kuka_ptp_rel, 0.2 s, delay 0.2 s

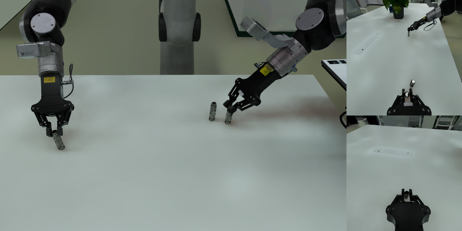R joints -6 34 -2 -99 32 32 1, 512 -310 60, 84 14 -53, 17 -99 0, 15. L joints -29 45 42 -89 -18 25 -52, 435 113 60, 20 -69 -70, -96 -28 -1, 16. Camera 945 -51 508, -73 3 -68, 3 100 1

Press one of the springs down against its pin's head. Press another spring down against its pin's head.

R: PTP_REL {A1 0.01, A2 -0.21, A3 -0.40, A4 0.81, A5 -0.34, A6 -0.89, A7 0.11}
R: GRIP(0.0)
L: PTP_REL {A1 0.30, A2 -0.34, A3 0.24, A4 0.72, A5 0.28, A6 -0.76, A7 0.30}
L: GRIP(0.0)
